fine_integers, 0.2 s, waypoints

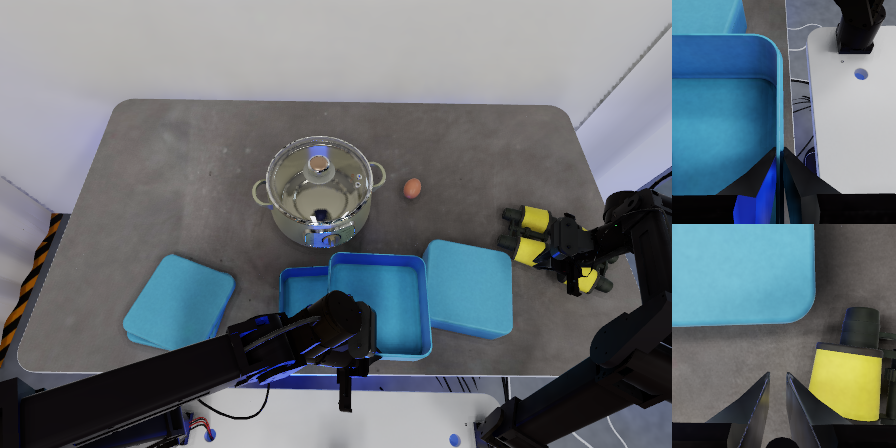R 330 -428 102, 7 32 -95, 97 -24 -1, 11. L 126 -66 164, 0 -70 -72, -100 1 0, 4. Camera 50 11 795, 46 0 -89, 3 -100 2
33039,-42774,10166,-22864,-17923,-3732,1118,12603,-6569,16446,17623,-17763,7188,443

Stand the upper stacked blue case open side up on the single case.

31318,-41711,10359,-22354,-18028,-4240,1024,11889,-2760,16084,17385,-17837,6997,0
